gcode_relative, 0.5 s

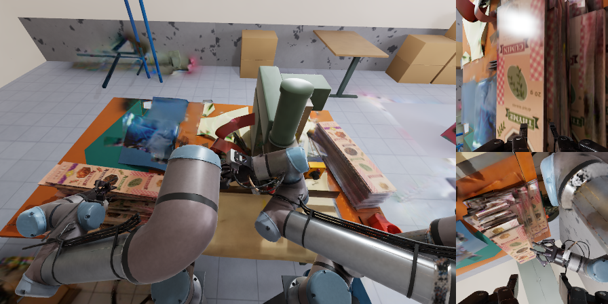R 288 148 384, 5 90 -42, -92 21 34, 51. L 321 573 204, 73 -7 -68, -68 8 -73, 27. Camera -87 72 920, 68 1 -73, 4 -100 2

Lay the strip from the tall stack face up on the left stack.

T1 G91 G1 X0.0 Y0.0 Z0.0 A0.0 B0.0 C0.0 S51.5
T2 G91 G1 X-16.5 Y1.7 Z18.6 A-0.2 B-0.2 C0.0 S52.3
